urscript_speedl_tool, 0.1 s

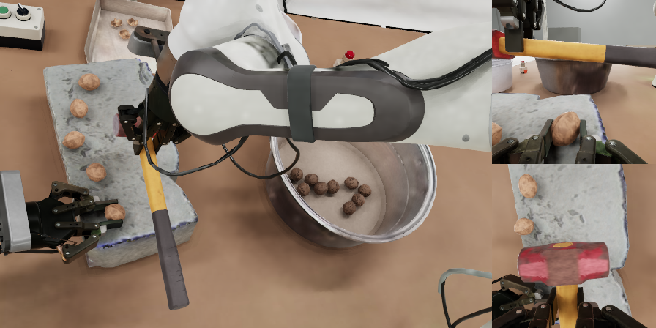R 0 645 413, -22 97 -7, 93 23 27, 25. L -41 734 327, 93 16 34, 34 0 -94, 33. Camera 847, 22 83 52, 97 -25 0

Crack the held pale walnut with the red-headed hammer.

speedl(in_tool([0.041, 0.026, 0.076, -0.36, -0.08, -0.06]), a=5) # right
rq_move(254) # right
speedl(in_tool([0.000, 0.000, 0.000, 0.00, 0.00, 0.00]), a=5) # left
rq_move(254) # left
